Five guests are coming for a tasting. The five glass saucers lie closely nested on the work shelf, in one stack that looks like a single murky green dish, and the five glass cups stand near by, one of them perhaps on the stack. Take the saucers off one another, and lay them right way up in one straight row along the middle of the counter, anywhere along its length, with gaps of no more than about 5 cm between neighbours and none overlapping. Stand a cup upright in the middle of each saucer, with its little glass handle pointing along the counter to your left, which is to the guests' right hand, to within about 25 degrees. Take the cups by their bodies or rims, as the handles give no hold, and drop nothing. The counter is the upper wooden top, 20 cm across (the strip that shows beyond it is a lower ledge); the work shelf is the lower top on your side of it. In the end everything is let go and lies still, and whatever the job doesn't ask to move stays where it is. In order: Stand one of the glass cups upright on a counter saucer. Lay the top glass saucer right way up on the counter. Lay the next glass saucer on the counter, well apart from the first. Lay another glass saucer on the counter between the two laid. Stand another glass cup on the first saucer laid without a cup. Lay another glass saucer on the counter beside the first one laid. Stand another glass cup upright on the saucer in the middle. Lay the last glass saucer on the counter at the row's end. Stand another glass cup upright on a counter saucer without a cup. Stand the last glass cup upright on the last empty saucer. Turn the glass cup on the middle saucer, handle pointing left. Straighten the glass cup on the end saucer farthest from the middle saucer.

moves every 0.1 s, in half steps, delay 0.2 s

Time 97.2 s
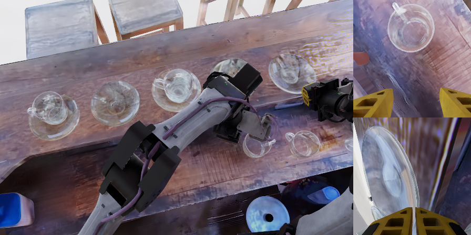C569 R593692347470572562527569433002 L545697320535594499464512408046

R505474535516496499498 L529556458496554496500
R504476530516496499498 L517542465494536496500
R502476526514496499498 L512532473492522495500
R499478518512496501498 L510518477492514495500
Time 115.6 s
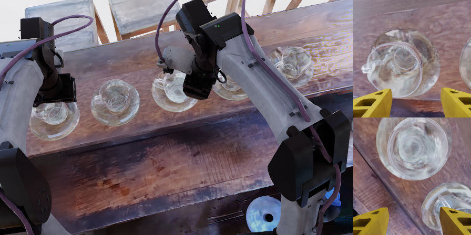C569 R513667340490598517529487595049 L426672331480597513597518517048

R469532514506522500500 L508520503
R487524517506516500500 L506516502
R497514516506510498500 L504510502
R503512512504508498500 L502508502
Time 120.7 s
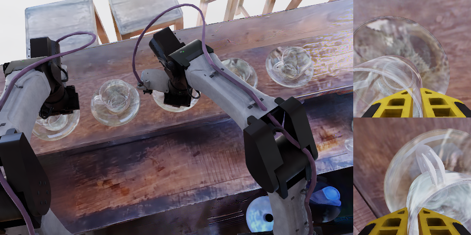C569 R501686340488598514513487598006 L425687329482598509596516522006

R487486507503488506494 L498486506
R489484507503492506494 L498486506
R489484509503494506494 L498486506
R489484509503496506494 L498486506
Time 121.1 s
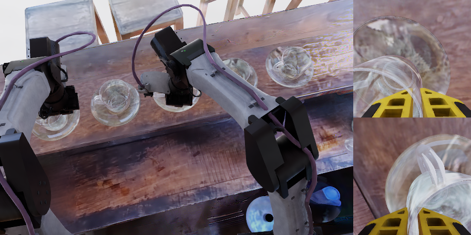C569 R501686339487598513504487599006 L425687329482598509596516523006

R491484509503496506494 L500486506
R491484509503496506494 L500486504
R491486509504498504494 L500486506
R491486507504498504494 L500486504
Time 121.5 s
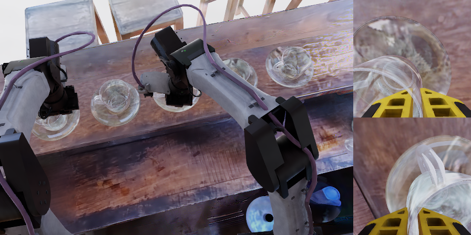C569 R501686339486598513503487599006 L424687329482598509596516523006

R494492503 L500486504
R496496500 L500486504
L500488504
L500490504
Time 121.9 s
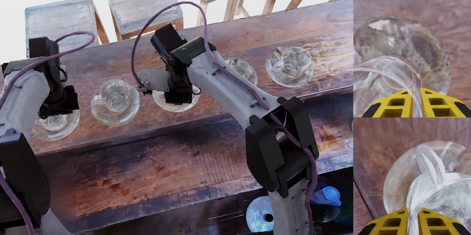C569 R500685340484598514502486599006 L424687329482598510596516523006

L500494504
hold
hold
hold
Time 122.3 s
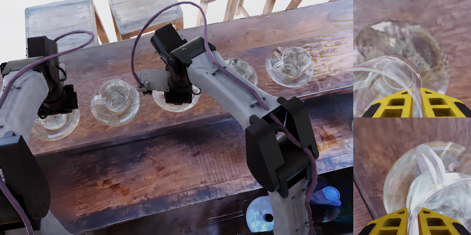C569 R500685340484598514502486599006 L424686330482598511596516523006

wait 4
R500504504 L500508502
R498512506 L499514508
R498512506 L499514508
R498512504 L500514506
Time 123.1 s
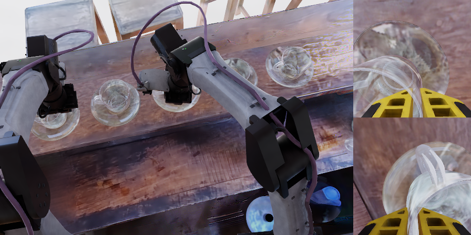C569 R500685341484598514502486599006 L424685330481598512596516523006

R500512502500500498528 L500516504498500500529
R500512500498500498528 L500516502498500500529
R502508498498500498521 L500512500496500500521
R506504495 L502510496
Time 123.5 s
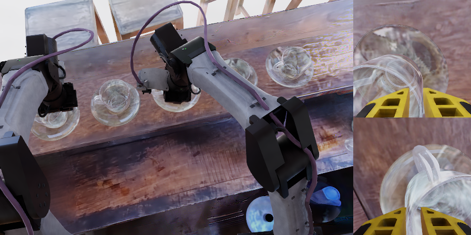C569 R499684342483597516502484599023 L424685331481597513596515523023

R509486493 L505494492
R511470489 L509480487494500500500
R513452485496500498506 L514464481492500499506
R518438481496500496506 L516452477492500499506
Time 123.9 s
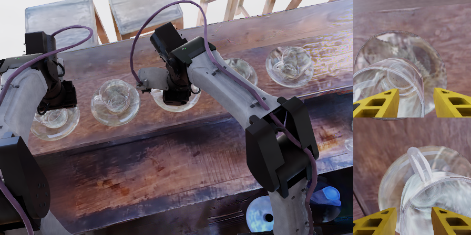C569 R499684342483597516502484599033 L424683332481597515596515523034

R522442480496500496505 L512454477494498500505
R522446480496502498500 L510464475494498500500
R540452477496508500508 L501474462496494498515
R554454474494512500507 L492474453498490496514
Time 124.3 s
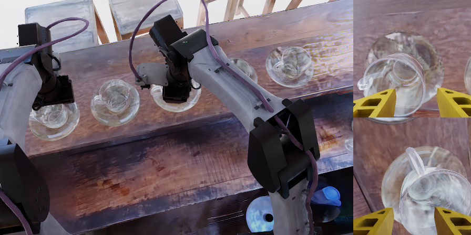C569 R499678342483597516502484599039 L424675332481597515596515523040

R585452469492522503517 L475464436504482494525
R606456460490530505514 L461460417507476491518
R632466453485540507525 L446466399511470487526
R644472452485548511518 L442470395513470485517
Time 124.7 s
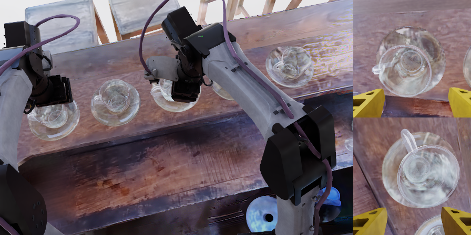C569 R507671341482597518509483598055 L421668327480596519595514528068

R651478450487552513521 L452482406513474485514
R651480450487554515512 L462490425513478487506
R644478454491552517512 L480502450509488487500
R640478455491552517506 L491512467505494488500
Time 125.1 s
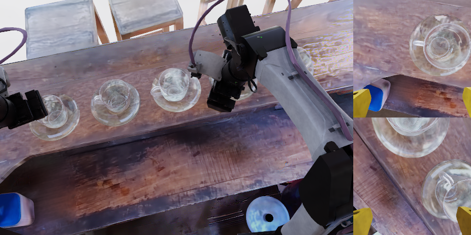C569 R532666336482597519534488593084 L409658311479594526588507546092

R634482453491548517500 L501518484501500490500
R626482452490546519500 L507522493499502492500
R602488452489538517500 L510522497497502494500
R582490455489530517500 L510522497497502494500
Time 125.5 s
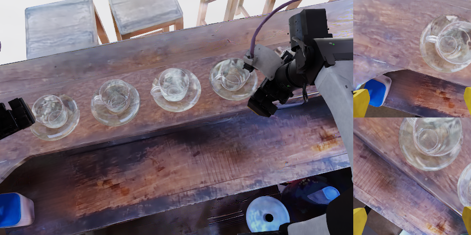C569 R555661333482595525558490581093 L405656306480594529586503551094

R549496460489520513500 L508522497496502496500
R527496464491512511500 L508522497496502496500
R506496470493504509500 L508518497
R496496476495500508500 L506510500
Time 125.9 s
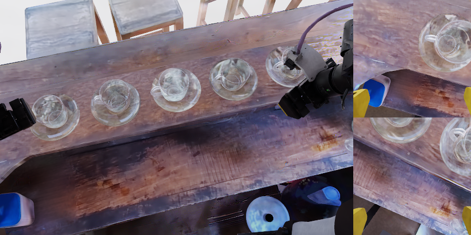C569 R575659330482594527576496564093 L406657306481594528586502551094

R490496477496498506500 L502504502
R490498479496498506500
R492498479496498504500
R492500479496498504500
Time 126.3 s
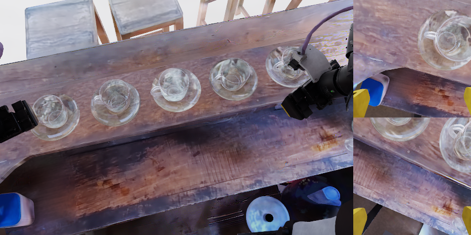C569 R576659329480594527577497564093 L407659305482594528586501551094

R493500481496498504500
R495504486496500504500
R497506492
R498506496
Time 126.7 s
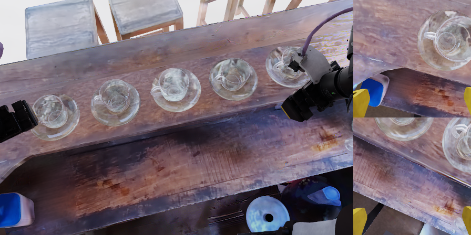C569 R575658328479594527577498564093 L407659306482594528586501551094

hold
hold
hold
hold
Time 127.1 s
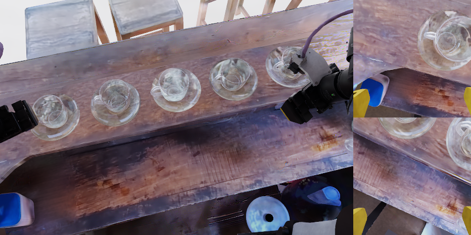C569 R575658326478594526576500564093 L407659306482594528586501551094

hold
hold
hold
hold
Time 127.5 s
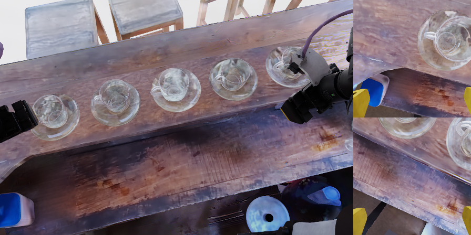C569 R575658326478594526576500564093 L407659306482594528586501551094

hold
hold
hold
hold
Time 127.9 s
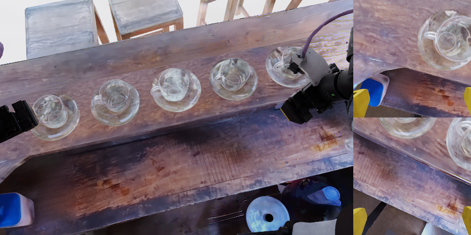C569 R575658326478594526576500564093 L407659306483594528586501550094

hold
hold
hold
hold
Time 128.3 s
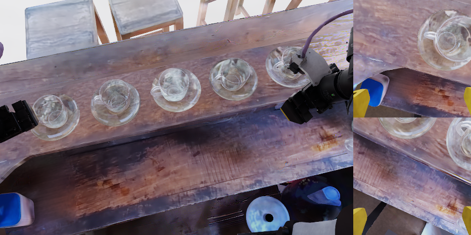C569 R575658326478594526576500564093 L407659306483594528586501550094

done
